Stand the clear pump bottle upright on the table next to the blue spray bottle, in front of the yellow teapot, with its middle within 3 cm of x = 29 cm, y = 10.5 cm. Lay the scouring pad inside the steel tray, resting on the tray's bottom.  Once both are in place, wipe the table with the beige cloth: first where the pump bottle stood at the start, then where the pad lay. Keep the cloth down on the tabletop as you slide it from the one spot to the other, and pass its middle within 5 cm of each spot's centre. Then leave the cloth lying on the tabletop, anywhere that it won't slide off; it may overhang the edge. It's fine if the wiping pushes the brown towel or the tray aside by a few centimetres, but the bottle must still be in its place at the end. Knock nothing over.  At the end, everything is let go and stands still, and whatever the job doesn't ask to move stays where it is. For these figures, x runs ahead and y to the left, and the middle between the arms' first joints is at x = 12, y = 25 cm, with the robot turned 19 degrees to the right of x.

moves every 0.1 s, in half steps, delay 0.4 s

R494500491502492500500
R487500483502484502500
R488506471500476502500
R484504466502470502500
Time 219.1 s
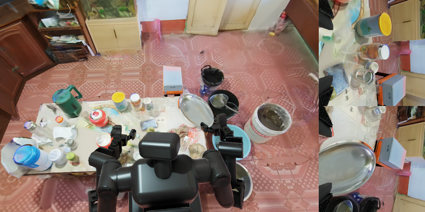C561 R574781382472559576594500534083e585767261 L438780368508558581600499491082e422769248

R483508462501468504500
R484508460501466504500e538458463
R484508460502466502500e539458469
R486510460502466502500
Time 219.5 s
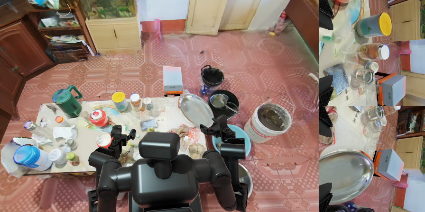C561 R570780379460556572588501548083e588764256 L438780368508558581600499491082e422769248

R481508461503466505500
R483506462504466503500
R481506461502466502500
R479506461501466504500
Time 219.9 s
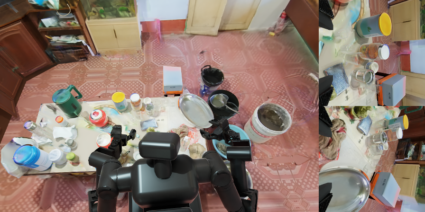C561 R565781371440553560572502569083e594757250 L438780368508558581600499491082e422769248

R477506461501466504500
R477506461503466505500
R479504465503468505500
R483504472501474504500
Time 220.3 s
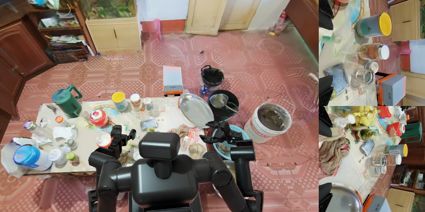C561 R560781363425550544552502586083e599753250 L438780368508558581600499491082e422769248

R486502479502478502500
R492502488500488502500
R494502491500490502500
R492500488502488502500
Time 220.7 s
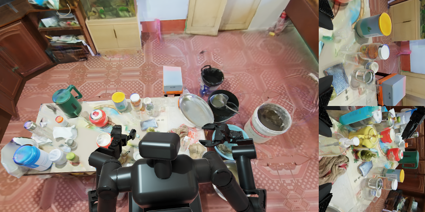C561 R555781355415546526530501595083e602751252 L438780368508558581600499491082e422769248

R492500490502490502500
R494502491500490500500
R494500491500490500500
R493500493502490502500
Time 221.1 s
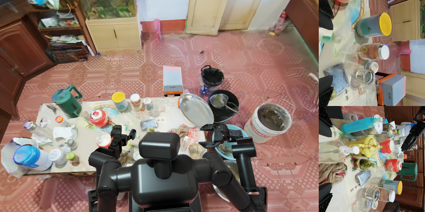C561 R553782351412545517520501598083e604751254 L438780368508558581600499491082e422769248

R494500491502490502500
R497502495e515486505
Re514486501
R501504496
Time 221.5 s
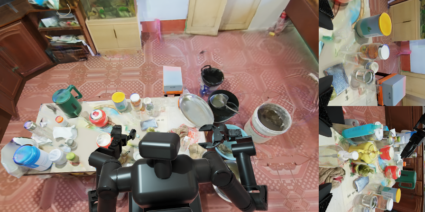C561 R552782349411544511512500599083e605751256 L438780368508558581600499491082e422769248

hold
hold
hold
R486510499500500500495
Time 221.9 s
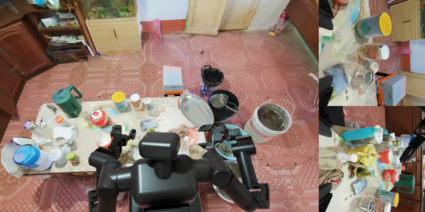C561 R551782349410544508509500600083e607750257 L438780368508558581600499491082e422769248

R471518500500500500495
R457526499500500500488
R453526499500500500490
R466516497500500502493
R473512501500500502488
R475512503502500500490
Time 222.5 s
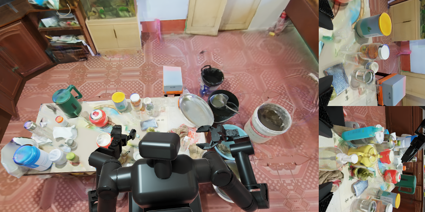C561 R548785349411544509510500600079e606750257 L438780368508558581600499491082e422769248

R473512503500500500493
R479508502
R483504503502498500489
R485504503502500500490
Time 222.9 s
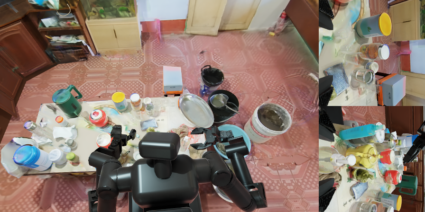C561 R541789348411544509510500600067e605752257 L438780368508558581600499491082e422769248

R487504503500500500492
R489504502
R489502504
R489504504
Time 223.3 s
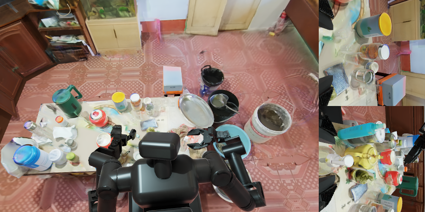C561 R538791348411544508509500600058e604753258 L438780368508558581600499491082e422769248

R489502502
R496500501502500500460
R498498502502500500460
R500500502500500500460
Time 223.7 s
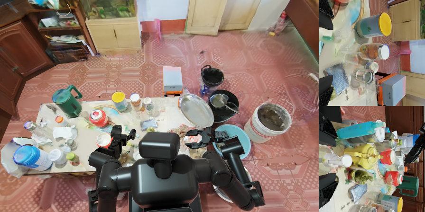C561 R535792349410544508509501600052e604754258 L438780368508558581600499491082e422769248

R500500502500500500474
R500500502500500500474
R500500500500500500474
hold
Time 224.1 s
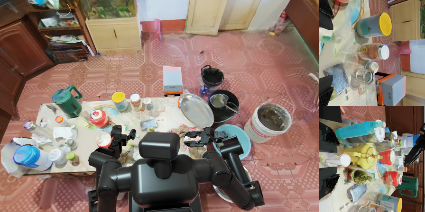C561 R534792349410544508509500600027e603754258 L438780368508558581600499491082e422769248

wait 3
R500482500
R500466500
R482458486
R463464470
R448478457
R444492454
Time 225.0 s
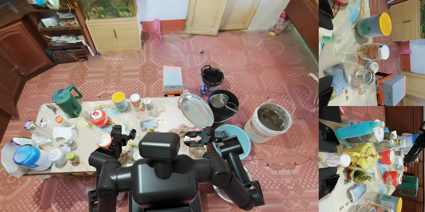C561 R534790349410544508509501600027e603754258 L438780368508558581600499491082e422769248

R458496465
R456496465
R451498461
R457494463
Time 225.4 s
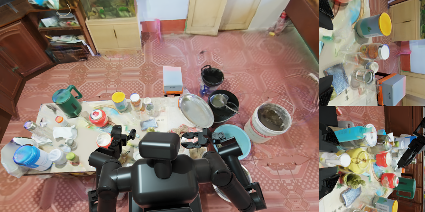C561 R527785343411544509510500600027e603752254 L438780368508558581600499491082e422769248

R463500470
R467508473
R467506473
R475504481
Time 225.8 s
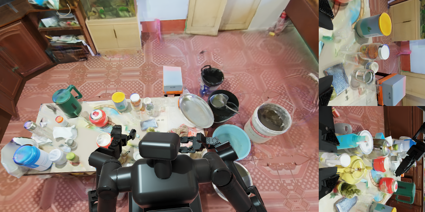C561 R519785336411544508509500600027e601750249 L438780368508558581600499491082e422769248

R486508489
R493512494
R498516498
R498512498
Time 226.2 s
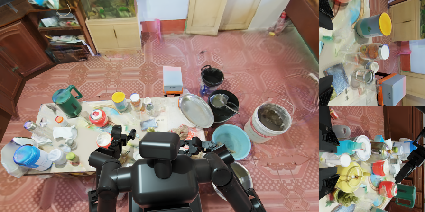C561 R513787332411544508509500600027e599749246 L438780368508558581600499491082e422769248

R498510500
R498510500
R498510502
R498508502
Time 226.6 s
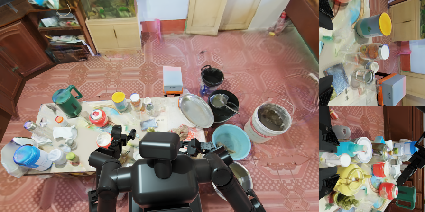C561 R512789330411544508509500600027e599749245 L438780368508558581600499491082e422769248

R498504502
hold
hold
hold
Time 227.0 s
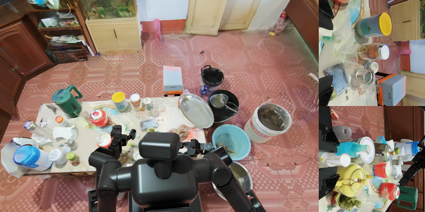C561 R511792330410544508509500600027e599749245 L438780368508558581600499491082e422769248

R502502500500502500540
R502500500500502500540
R502500498500500500536
R502498500500500500518
R500498500500500500506
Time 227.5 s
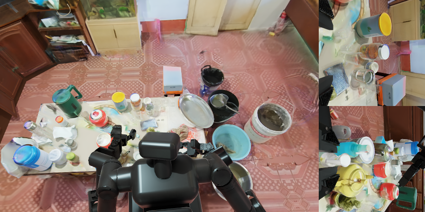C561 R511792330410543508509500600029e599749245 L438780368508558581600499491082e422769248

hold
hold
hold
hold
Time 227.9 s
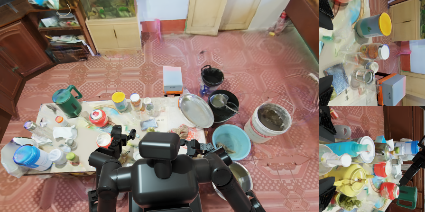C561 R511792330410544508509500600065e599749245 L438780368508558581600499491082e422769248

R527486497500500500507
R554474495500500500507
R568472506500500498513
R568472516500500498510
R561474521502502498507
R552480537
